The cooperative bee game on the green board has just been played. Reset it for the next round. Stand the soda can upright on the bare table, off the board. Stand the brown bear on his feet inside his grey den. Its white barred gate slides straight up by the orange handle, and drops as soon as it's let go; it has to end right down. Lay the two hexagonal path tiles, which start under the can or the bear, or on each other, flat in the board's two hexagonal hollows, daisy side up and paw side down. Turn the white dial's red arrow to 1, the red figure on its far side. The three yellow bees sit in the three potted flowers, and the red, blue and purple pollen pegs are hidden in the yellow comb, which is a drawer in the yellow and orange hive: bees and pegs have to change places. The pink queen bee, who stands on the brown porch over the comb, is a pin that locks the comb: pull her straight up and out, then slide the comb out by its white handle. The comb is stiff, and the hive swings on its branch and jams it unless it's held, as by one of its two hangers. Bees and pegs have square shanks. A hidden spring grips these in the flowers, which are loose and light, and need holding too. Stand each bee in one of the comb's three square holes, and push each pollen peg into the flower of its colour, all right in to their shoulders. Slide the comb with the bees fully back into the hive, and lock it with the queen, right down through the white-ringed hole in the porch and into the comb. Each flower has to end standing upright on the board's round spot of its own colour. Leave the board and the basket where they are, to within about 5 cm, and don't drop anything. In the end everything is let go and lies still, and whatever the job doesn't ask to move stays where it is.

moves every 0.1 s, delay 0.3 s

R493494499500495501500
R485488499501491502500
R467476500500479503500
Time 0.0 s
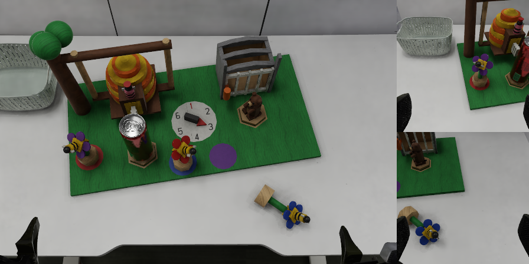C565 R572665282498551586600498503100 L420656284502551586600499498100

R452467501499469504500
R440470510497462503479
R435477519495460502479
R433491531495465498490
R433500539496470496500
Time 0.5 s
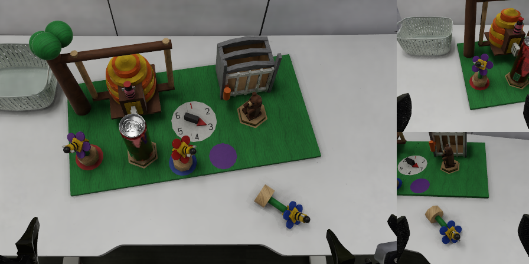C565 R559658282471553580594502533089 L420656284502551586600499498100

R434508543497477494500
R436511545498482493500
R435512544499485494500
R434513544500487495500
R433514543501489496500
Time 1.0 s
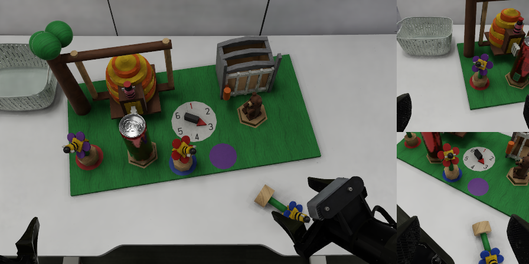C565 R533660297446565553572503570079 L420656284502551586600499498100

R432515542502491497500
R432518540502493499500
R432518540502494500500
R433521539502495501500
R433523538501495501500
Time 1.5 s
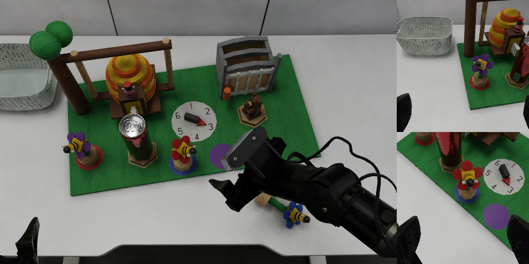C565 R506670314444572541560500580079 L420656284502551586600499498100

R436525535501496502500
R439526532501497502500
R453520525502498502500
R465514519502499502500
R480505511502499502500
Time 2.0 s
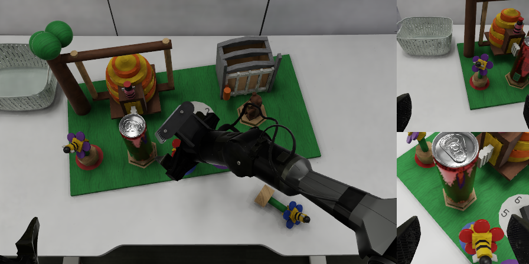C565 R480683330442573536554501584079 L420656284502551586600499498100

R489499507502500502500
R494496504
R495495503
R496495503
R496496503
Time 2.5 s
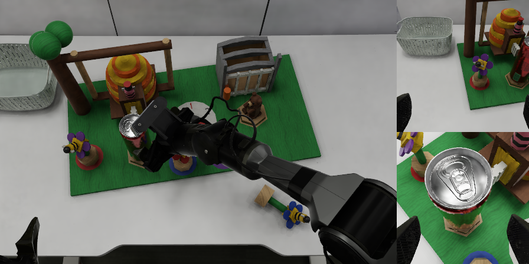C565 R472688334442573535553501585079 L420656284502551586600499498100

R497496503
R498498502
hold
hold
hold
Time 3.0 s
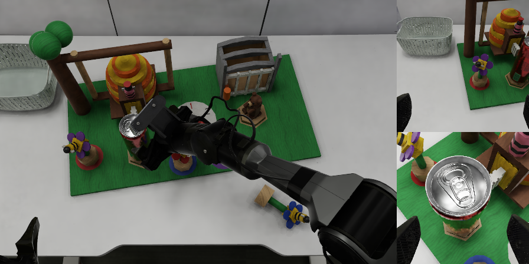C565 R471687334441572537553500585079 L420656284502551586600499498100

R498502501
R495504502
R490509504
R487513506
R485515507
R484516507500500501500
R487512505
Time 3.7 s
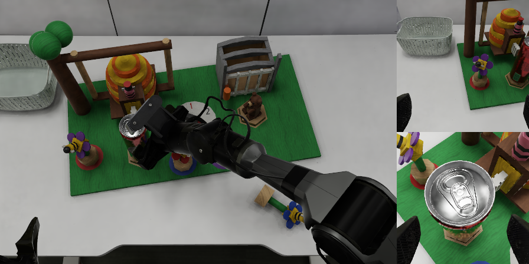C565 R468689336441572537553500585079 L420656284502551586600499498100

R491509504
R495504502
R497500501
hold
hold
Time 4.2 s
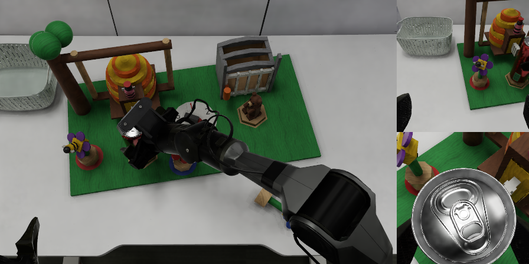C565 R464695338440572537553501585079 L420656284502551586600499498100

hold
hold
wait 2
R500500500500500500460
R500500500500500500460
R500500500500500500460
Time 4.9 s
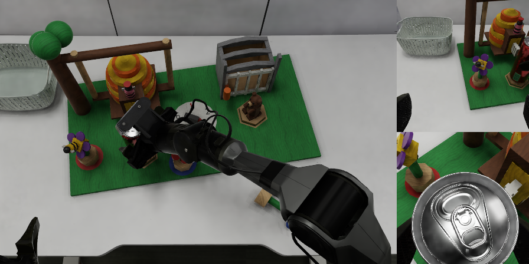C565 R463695338440571537553500585079 L420656284502551586600499498100

R500500500500500500460
R500500500500500500460
R500500500500500500460
hold
hold
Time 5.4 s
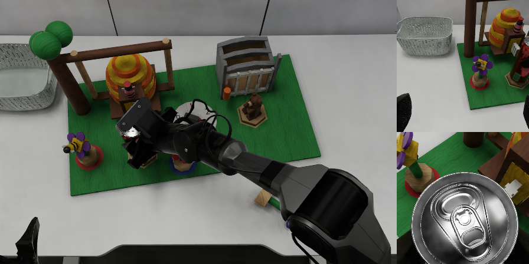C565 R463695338440571537553500585057 L420656284502551586600499498100

R500497500
R500494500
R500486500
R500478500
R504466502500501501490
R508453504500502503490
R521437511500507506490
R532425517500510509490
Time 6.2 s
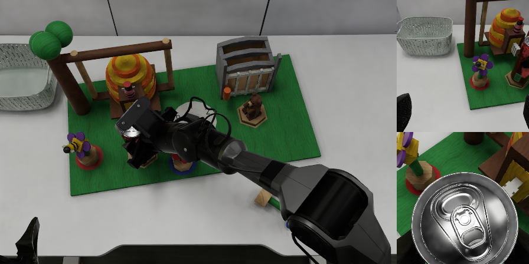C565 R464694337442573535553501585057 L420656284502551586600499498100

R547421522500514511490
R556421521499516511490
R563427515498517510490
R567434508496517510490
R572443503496517509490
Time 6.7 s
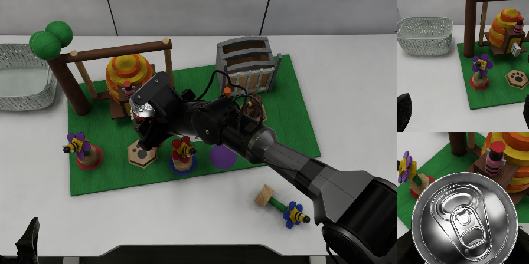C565 R477671342441571540562508578057 L420656284502551586600499498100

R574448500497517508490
R578459499497518506490
R580467499497518504490
R580484504497519501490
R578497509498519499490
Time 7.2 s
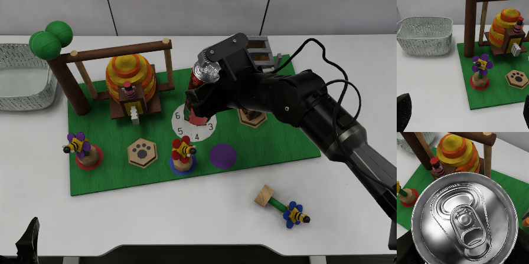C565 R507650344446568549578518560057 L420656284502551586600499498100

R572513520498517496490
R568524530499516494490
R561531539500513492490
R557537546500512491490
R553539551502511491490
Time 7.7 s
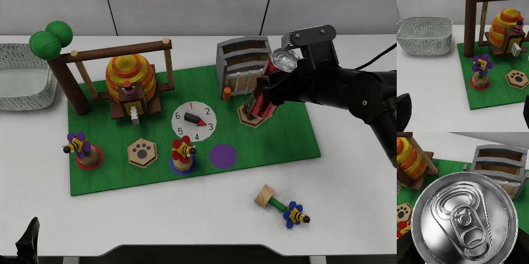C565 R538652348462573556591519536057 L420656284502551586600499498100

R552537554504511491490
R551533558507511492490
R551530560508511493490
R553528560510511494490
R554527559510512495490
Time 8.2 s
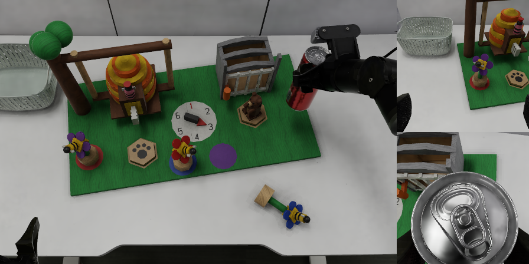C565 R560675366480580556597509521057 L420656284502551586600499498100

R555524556512513495490
R554521554512513496490
R545510543512511497490
R536501534511509498490
R522489522509506498490
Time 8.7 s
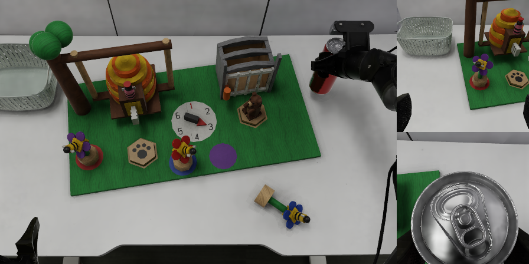C565 R581695387495578562600503505057 L420656284502551586600499498100

R513482515508503499490
R507484508506502499490
R505482507506501499490
R505482507506501499490
R505482507506501499490
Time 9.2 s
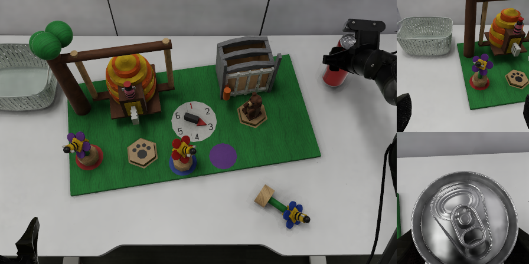C565 R589700393500575566600501498057 L420656284502551586600499498100

R504484506505501499490
R503486505504501499490
R502488504503501500490
R502493502
R501497501
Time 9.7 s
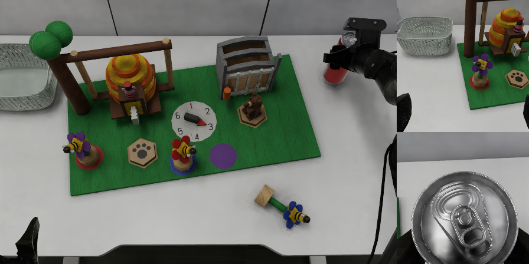C565 R589698394501573568600501498057 L420656284502551586600499498100

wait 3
R500504500
R500506500499499499490
R501510501
R502515503
R502517503
R501516502
R500511501
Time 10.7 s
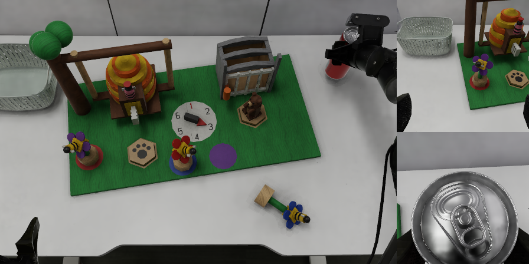C565 R590697395502572569600500497057 L420656284502551586600499498100

R500507500
R500505500
R500505500
R499505499
R499505499
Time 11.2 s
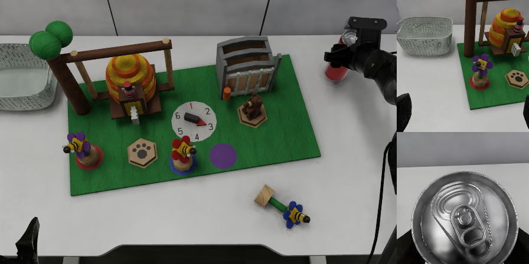C565 R591699396502572569600500498057 L420656284502551586600499498100

R499505500
R499504499
R500503499
R499502499
hold
hold
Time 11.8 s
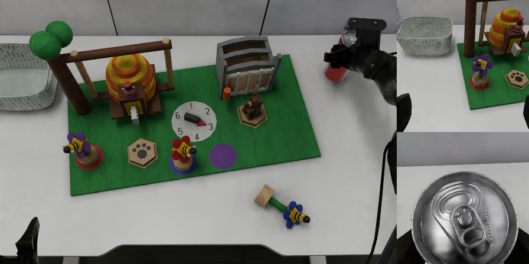C565 R591700396502572569600500498057 L420656284502551586600499498100

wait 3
R500501499499499500517
R500501500500499500517
R500501500500499500513
R500504498
R500506497
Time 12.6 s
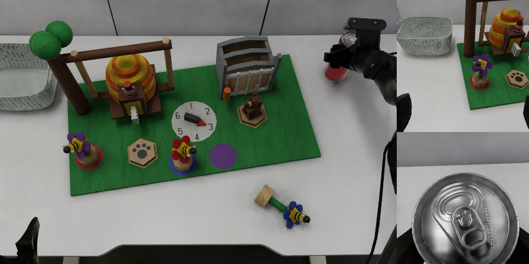C565 R591699396502571570600499498071 L420656284502551586600499498100

R499506497
R499502494
R499499491
R499491485
R499485480
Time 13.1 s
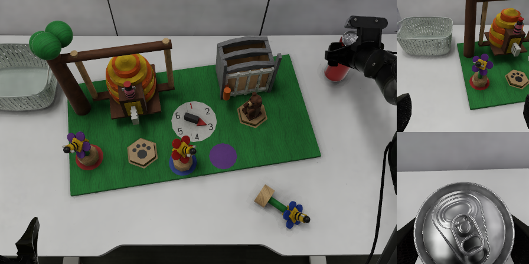C565 R591698397502570571600499498072 L420656284502551586600499498100

R496488472498499498500
R494494467498499496500
R484509458501496492500
R476520453505494489500
R462526450508489488490
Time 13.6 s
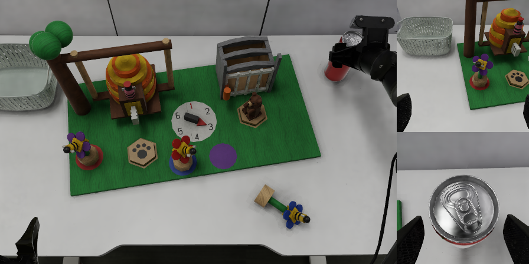C565 R591692389502571571600498498072 L420656284502551586600499498100

R454526450511485491490
R445522454513482497495
R438518457514480501500
R431512463515479507500
R427508467515478511500
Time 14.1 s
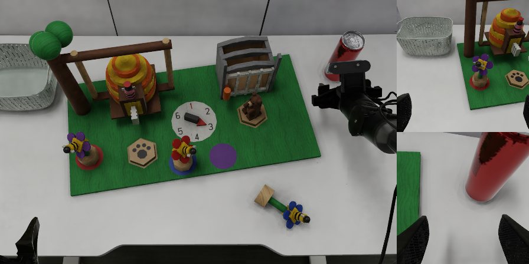C565 R577701368501564577598484512063 L420656284502551586600499498100

R425504475514478516500
R425504479512478519500
R440503484508482517500
R454502487505486514500
R473503490501492509500
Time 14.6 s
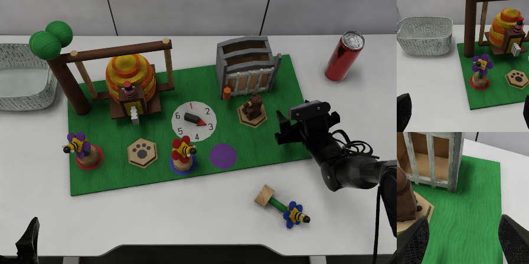C565 R548704358471543585593491536062 L420656284502551586600499498100

R486505493499496505500
R493505494499498502500
R495505495
R495505495
R495506495
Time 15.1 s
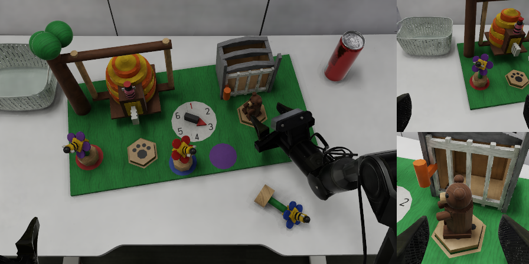C565 R538703356458534584589499545062 L420656284502551586600499498100

R497505495
R498503496
R499502497
R499501498
hold
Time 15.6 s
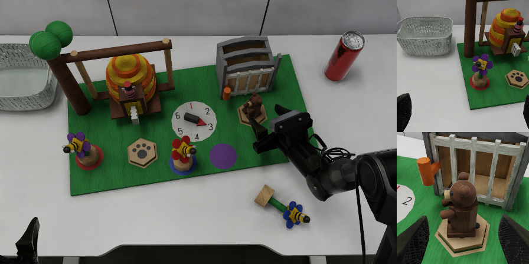C565 R537704356457534583589500546062 L420656284502551586600499498100

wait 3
R499501503
R497502505
R494504511500501500500
R491504518500502500500
R490505522 L498493506498499499500
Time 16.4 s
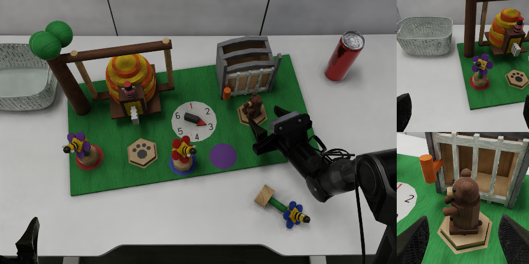C565 R537705355456535583588501547062 L420656284502551586600499498100

R491507523499504500500 L497486512497499498500
R494507519499504500500 L497471531494497497500
R496505515499504500500 L497459547493496496500
R500503511499503500500 L504458564493496496500
R502501508 L511462573494497497500
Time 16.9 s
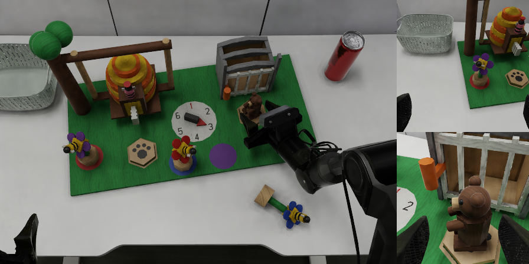C565 R531707361456535583589501546062 L420653287502556583600497500100

R503501506 L522472577495498499460
R503500505 L530480578496498500460
R503500505 L538490576497499500460
R503500505 L543496573498500500471
R503500504 L551505568499502501484
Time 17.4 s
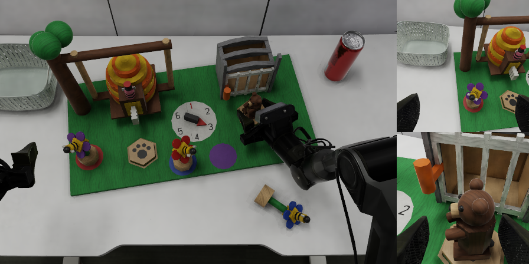C565 R531708362457535583589501546062 L426640315501566575600494503065

R502500503 L555511564499502501500
R501500502500501500460 L560518559500503501500
R500500501500501500460 L562521554500503501500
R500500500500500500460 L565527547501504501500
R500500500500500500460 L566531542501504501500
